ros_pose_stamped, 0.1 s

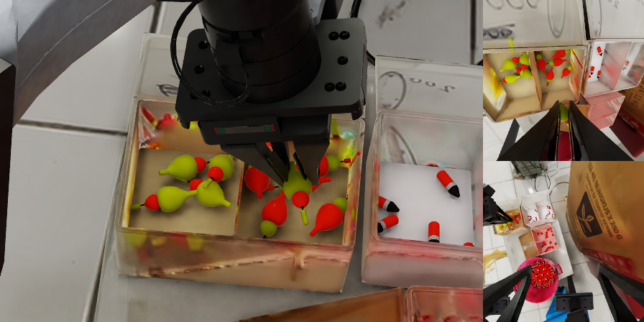R 279 -181 306, 45 -2 -89, -1 -100 1, 98. L 438 61 96, 2 -26 -96, 20 -94 26, 15. Camera 0 -3 703, 57 13 -81, 30 -95 6
right_pose: {position: {x: 0.2787, y: -0.1810, z: 0.3058}, orientation: {x: 0.972, y: -0.004, z: 0.233, w: 0.008}}
right_gripper: {position: 0.0982}
left_pose: {position: {x: 0.4383, y: 0.0606, z: 0.0956}, orientation: {x: 0.986, y: 0.099, z: -0.003, w: 0.134}}
left_gripper: {position: 0.0147}

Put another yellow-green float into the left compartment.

right_pose: {position: {x: 0.2786, y: -0.1811, z: 0.3059}, orientation: {x: 0.972, y: -0.004, z: 0.233, w: 0.008}}
left_pose: {position: {x: 0.4320, y: 0.0878, z: 0.1000}, orientation: {x: 0.990, y: 0.104, z: -0.008, w: 0.089}}
left_gripper: {position: 0.0105}
